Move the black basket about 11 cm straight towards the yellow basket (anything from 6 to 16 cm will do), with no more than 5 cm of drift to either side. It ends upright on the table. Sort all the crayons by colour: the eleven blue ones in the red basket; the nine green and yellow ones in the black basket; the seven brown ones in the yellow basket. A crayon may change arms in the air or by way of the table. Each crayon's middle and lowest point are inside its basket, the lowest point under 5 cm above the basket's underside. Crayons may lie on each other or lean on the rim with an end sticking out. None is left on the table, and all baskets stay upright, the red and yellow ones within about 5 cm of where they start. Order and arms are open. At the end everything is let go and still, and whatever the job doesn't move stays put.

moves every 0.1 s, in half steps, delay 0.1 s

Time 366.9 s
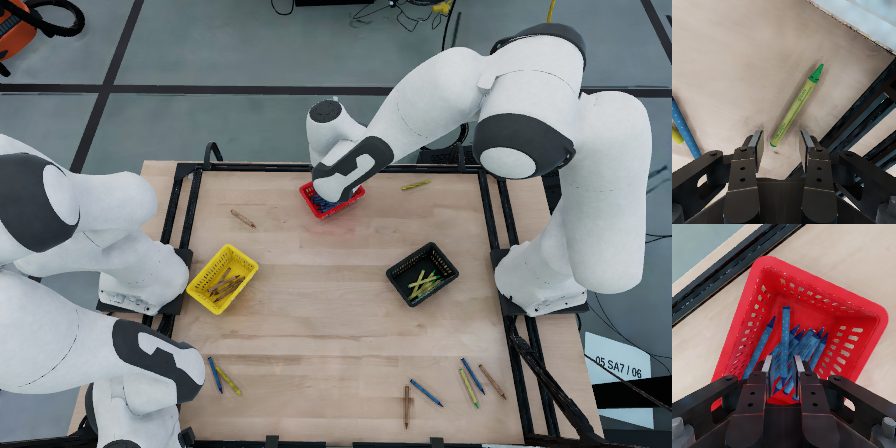C565 R493742391501600501581500441018e563599343 L404750262484593534410500457034e403588293

R487456499
R491464498
R494468497
R497474497
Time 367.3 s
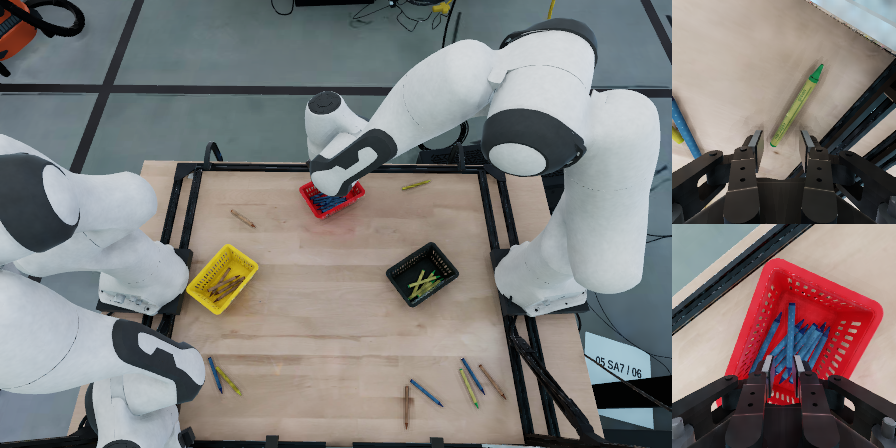C565 R492736392500600500580500440018e565597343 L404750262484593534410500457034e403588293

R498476496
R498478496
R498478496
R498476496
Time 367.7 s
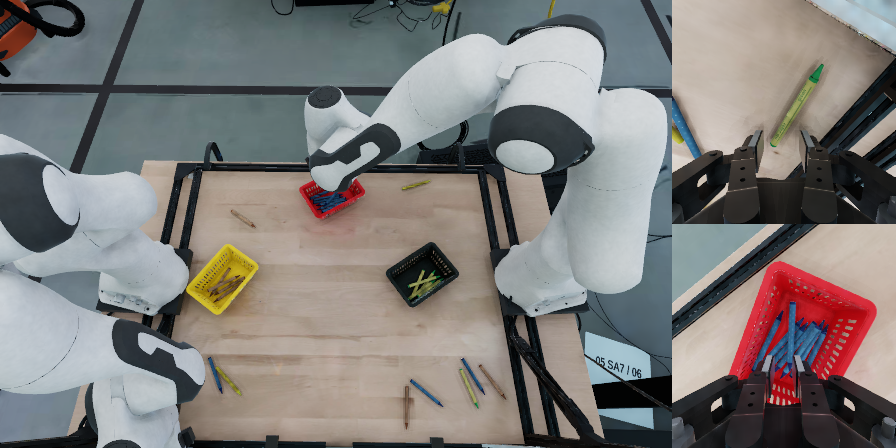C565 R492733392500600499580500440018e567596343 L404750262484593534410500457034e403588293

R500480494
R500484494
R500490494
R500496494
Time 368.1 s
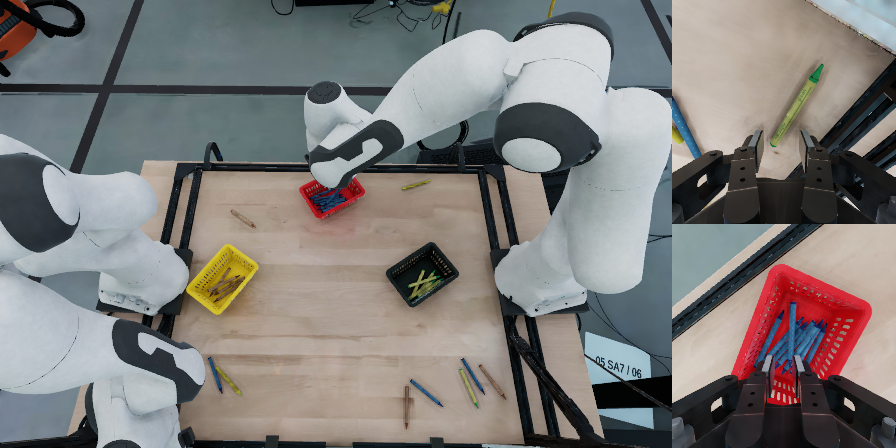C565 R491731392500600499581500441018e568595342 L404750262484593534410500457034e403588293

R501498493
R501498493
R500498494
R498500496
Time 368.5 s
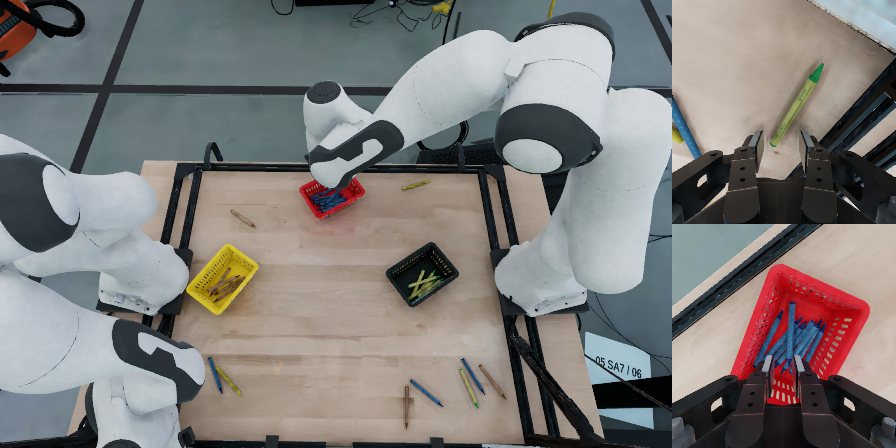C565 R492731391500600500580500441018e568595342 L404750262484593534410500457034e403588293

hold
hold
hold
hold
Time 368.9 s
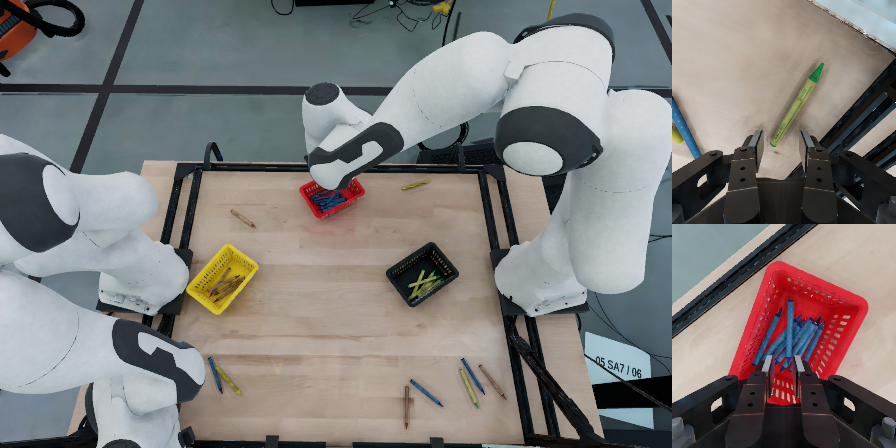C565 R491731391501600500580499440018e568595341 L404750262484593534410500457034e403588293

hold
hold
hold
R516502474500496500500 L500498500500500500466
R533502449500492500500 L500498500500500500466
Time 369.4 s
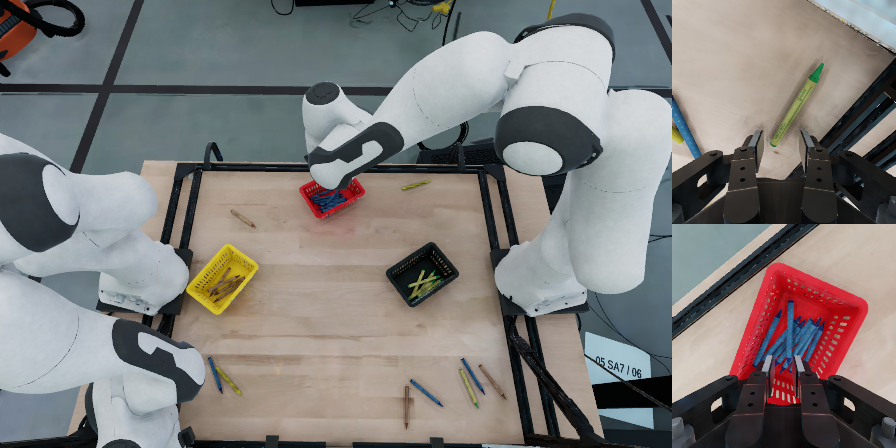C565 R492731391501600500580499440018e569594341 L404749262484593534410500457031e403588293

R537500442500492500500 L500498500500500500469
R544498429500490503500 L500500500500500500478
R546494423502488504500 L499500501500500500487
R550494419503486506500 L499502501501500501493
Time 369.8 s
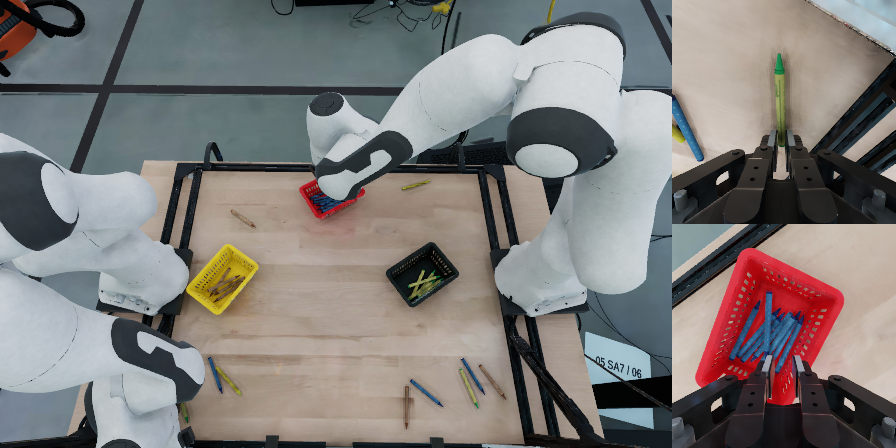C565 R497732382503600499583497444018e571592338 L404749262484593534410500457008e403587293

R554494414503486506500 L497502500500500500493
R557494411502484504500 L499500499500500500493
R556492413500484506500
R556492413500484506500 L500490500
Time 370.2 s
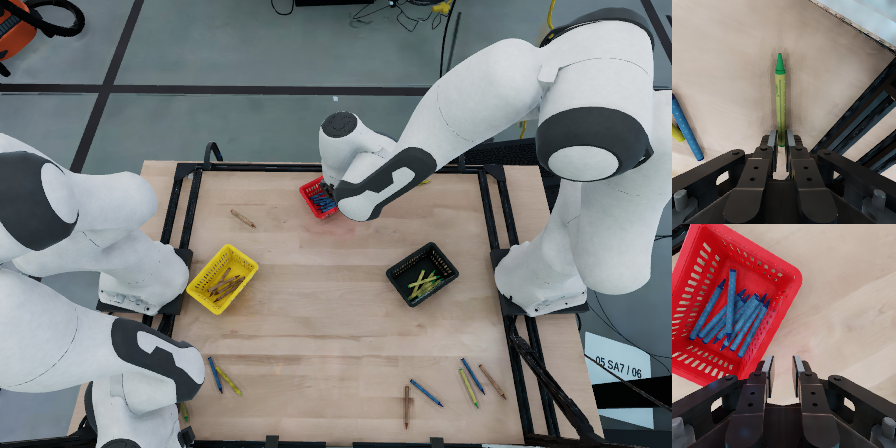C565 R505732370504600500587496451018e577588335 L404749262484593534410500457008e403587293

R554492414500484506500 L500480500
R553492416500484506500 L500472500
R553492416500484506500 L520462510500494500493
R554492414502484507500 L536454522501490499493
